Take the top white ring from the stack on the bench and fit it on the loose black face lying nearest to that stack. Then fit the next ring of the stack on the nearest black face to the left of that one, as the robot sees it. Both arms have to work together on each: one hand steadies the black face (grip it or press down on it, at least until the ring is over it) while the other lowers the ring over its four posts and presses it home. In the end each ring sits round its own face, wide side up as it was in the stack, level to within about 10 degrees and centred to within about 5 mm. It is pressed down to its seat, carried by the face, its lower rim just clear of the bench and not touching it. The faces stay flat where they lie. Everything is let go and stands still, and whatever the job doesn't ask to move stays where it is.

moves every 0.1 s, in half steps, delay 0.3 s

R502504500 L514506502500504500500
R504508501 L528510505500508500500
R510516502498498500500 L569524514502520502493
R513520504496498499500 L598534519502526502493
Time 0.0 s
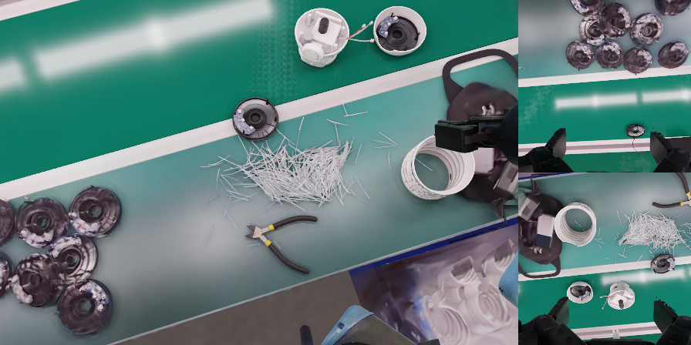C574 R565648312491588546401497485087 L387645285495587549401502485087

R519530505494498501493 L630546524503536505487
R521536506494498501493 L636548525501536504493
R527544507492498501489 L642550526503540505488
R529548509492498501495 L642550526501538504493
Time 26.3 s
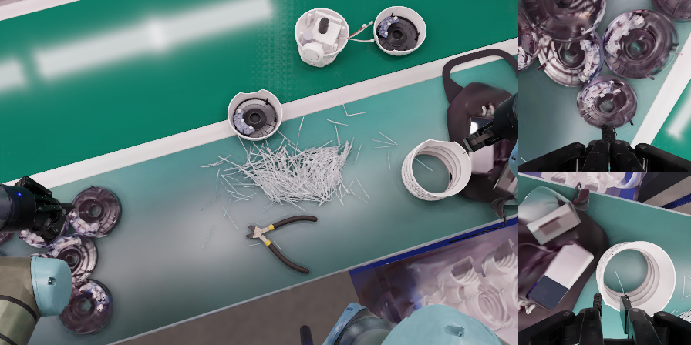C574 R597713326487599505412491454022 L405722301528594519445500583000

hold
hold
R498518500
R496538499498498500500
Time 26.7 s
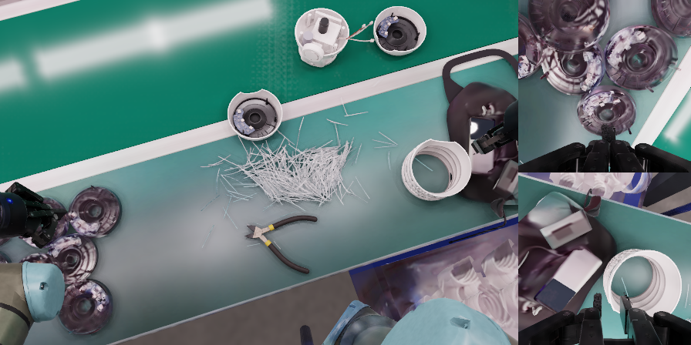C574 R600713326487599505413491451022 L402722299528594519442500582000

R494556499
R494558501
R494552501
R492546501
R494526499
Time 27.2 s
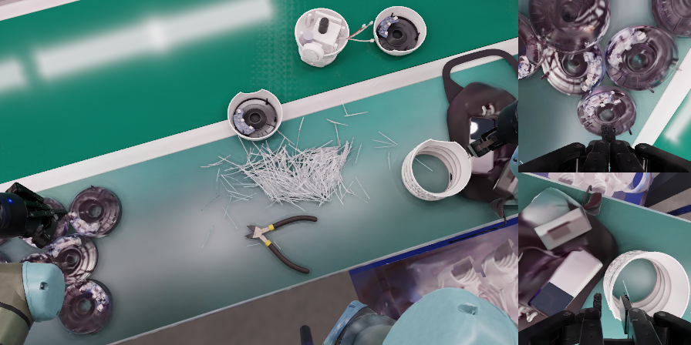C574 R600720326488599504413491451022 L402722299528594519442500582000

R496512499
R498500500498500500478
R498500500498500500478
R500500500500500500479
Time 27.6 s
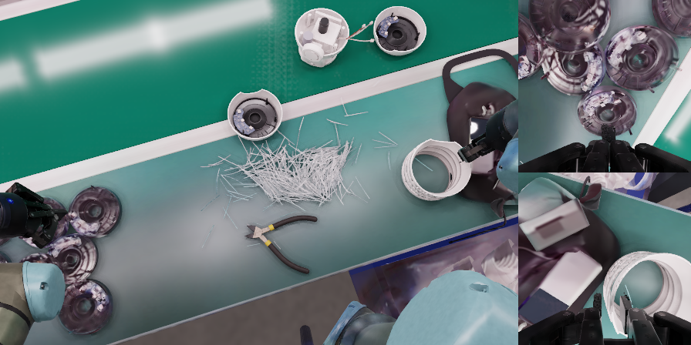C574 R599726326488599504413491451022 L402722299528594519442500582000

R500500500500500500495
R500500500500500500495
R500500500500500500495
hold
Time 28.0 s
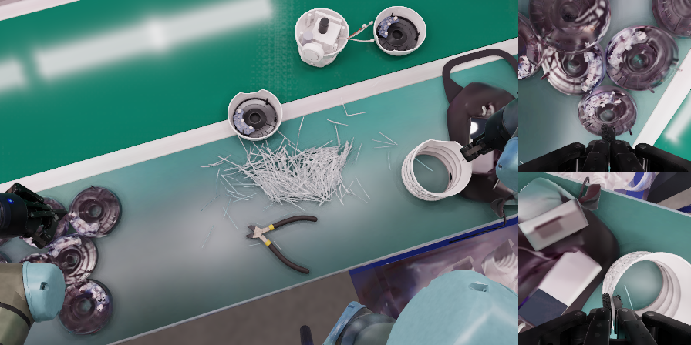C574 R599726326488599504413491451004 L402722299528594519442500582000

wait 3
R498482498
R499462496
R499446494
R499444494
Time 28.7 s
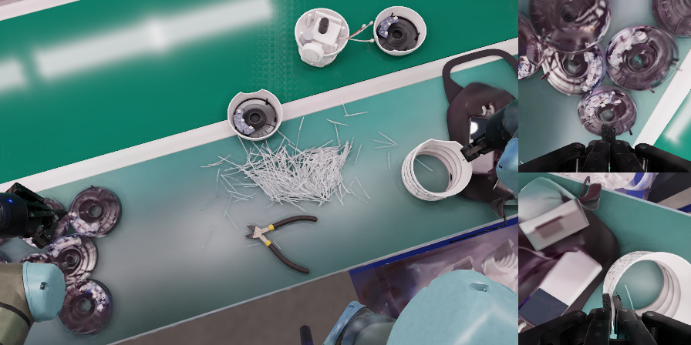C574 R599726326488599504413491451004 L402722299528594519442500582000

R501464496
R500482500
hold
hold
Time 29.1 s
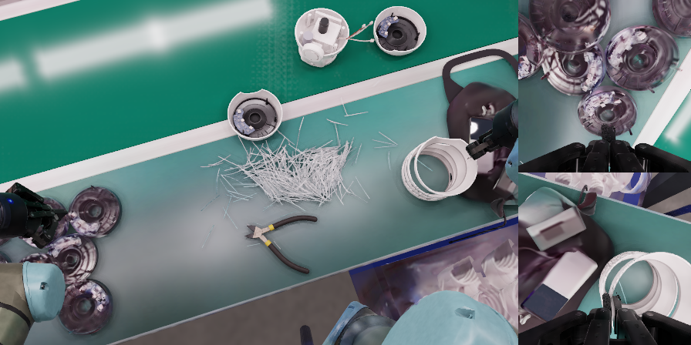C574 R598717325487599504413491451004 L402722299528594519442500582000

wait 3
R478500500498498500495
R455500500494498501495
R409502497487494502495
R381504494486494502495
R357506494483490503495
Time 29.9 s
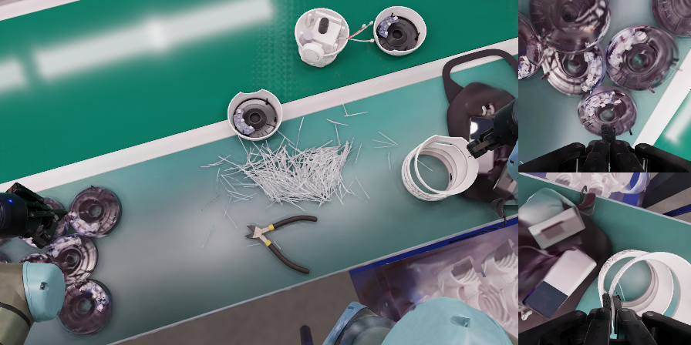C574 R596717325488599503414491450004 L402722299528594519442500582000

R355506493481492503495
R351508493486490502495
R351510493492490501495
R351510491498488500495
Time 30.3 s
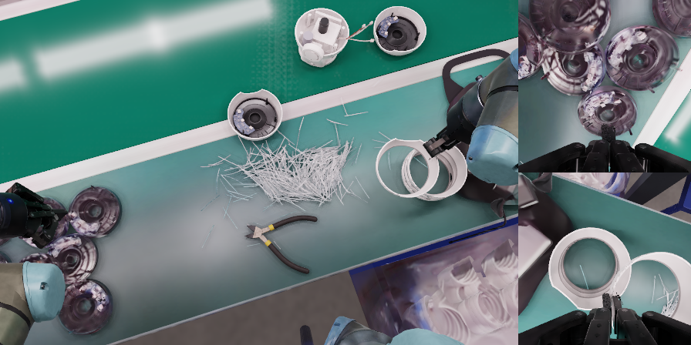C574 R572717324486599492417484447004 L402722299528594519442500582000

R352510489500490500495
R352512489500490500495
R352514489500490500495
R351514491498488500495
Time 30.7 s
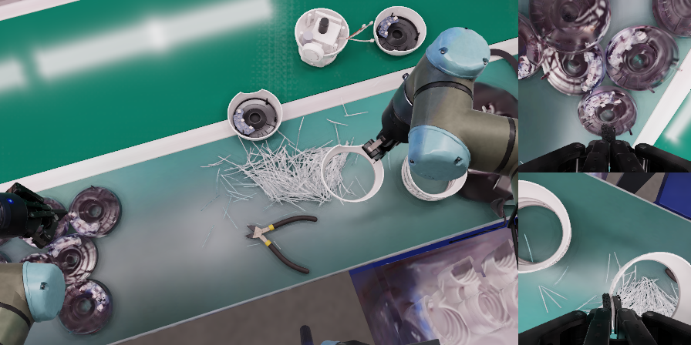C574 R545719323487598488420482442004 L402722299528594519442500582000

R351512491500490500495
R351510491500490500495
R351510491500490500495
R353510491500488500495
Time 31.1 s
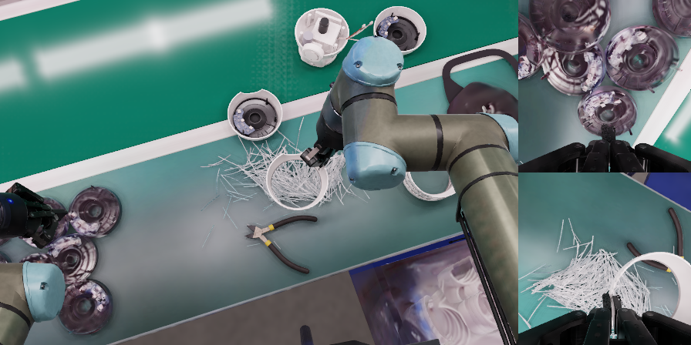C574 R518721321488598487424482437004 L402722299528594519442500582000

R353512491500490500495
R353512491500490500495
R351512491498490500495
R351512491498488500495
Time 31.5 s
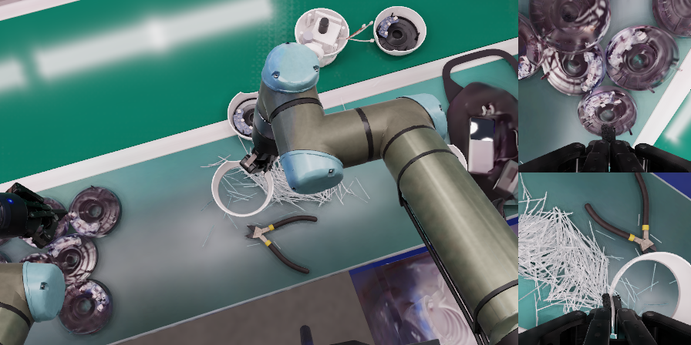C574 R495723320488598486428482433004 L402722299528594519442500582000

R352512489500488500495
R351512491500490500495
R354512489500490500495
R353512491498490500495
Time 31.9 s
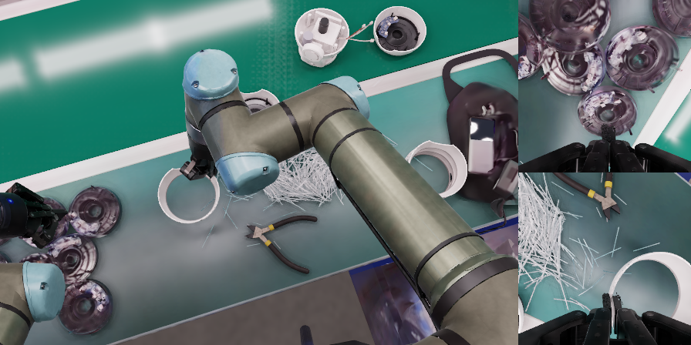C574 R465725318490598485433482428004 L402722299528594519442500582000

R354514489500488500495
R358512490500490500495
R366512489500490500495
R402510493498494500495
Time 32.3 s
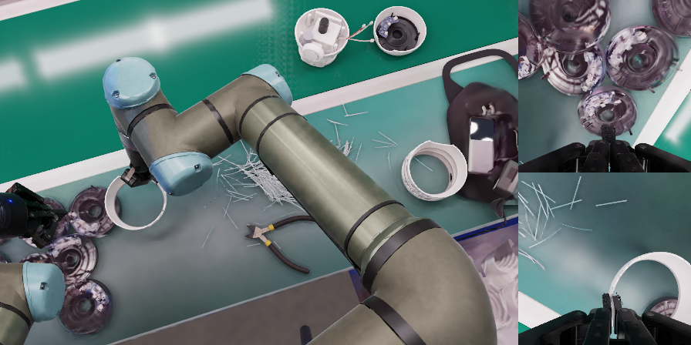C574 R438726317490598485438482424004 L402722299528594519442500582000

R432510494
R472506497
R486502498
hold
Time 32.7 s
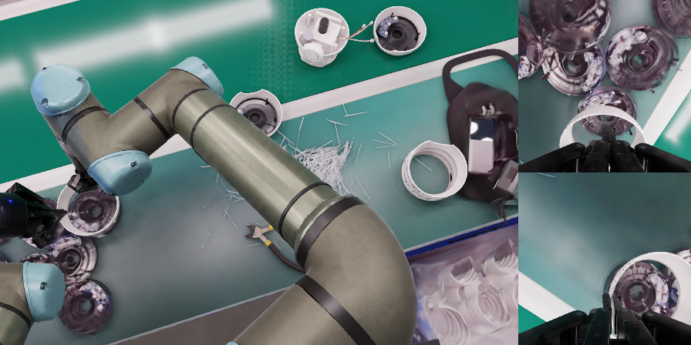C574 R419728316491598484442482421004 L402722299528594519442500582000

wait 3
R502506500 L505514505
R502508500 L509528510
R502510502 L517556519
R502514502498498500495 L520572524
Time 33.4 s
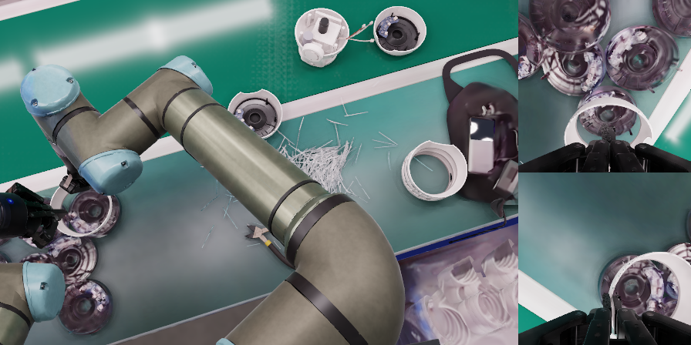C574 R417728315491598484442482421004 L403722299528594519443500582000

R501516504 L526582527
R501516504 L524578524
R501510504 L519560518
R501508504 L514546513
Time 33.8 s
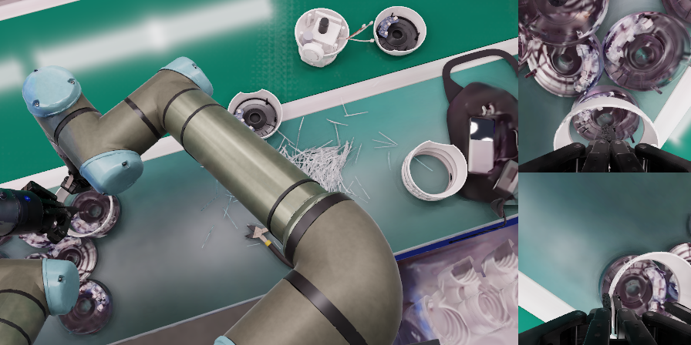C574 R417730316491598483442481421004 L406734303528594519443500582000

R502506502 L507524505
R502506502 L502516502
L498508500
L500510500
